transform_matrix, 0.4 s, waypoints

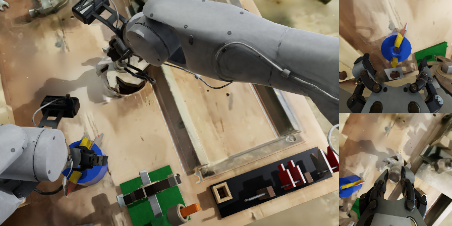R 624 44 151, 49 33 -81, 56 -83 0, 32. L 405 200 102, 14 -6 -99, -35 -94 0, 119. Camera 223 42 798, 30 -9 -95, -29 -96 0
right matrix: 0.668 0.565 0.485 0.624 0.457 -0.825 0.331 0.044 0.587 0.000 -0.809 0.151; gripper: 0.032
left matrix: 0.926 -0.348 0.144 0.405 -0.343 -0.937 -0.058 0.200 0.155 0.004 -0.988 0.102; gripper: 0.119

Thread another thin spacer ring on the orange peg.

right matrix: 0.666 0.564 0.487 0.624 0.456 -0.826 0.333 0.044 0.590 0.000 -0.807 0.183; gripper: 0.028
left matrix: 0.926 -0.349 0.144 0.405 -0.344 -0.937 -0.058 0.200 0.155 0.004 -0.988 0.101; gripper: 0.120
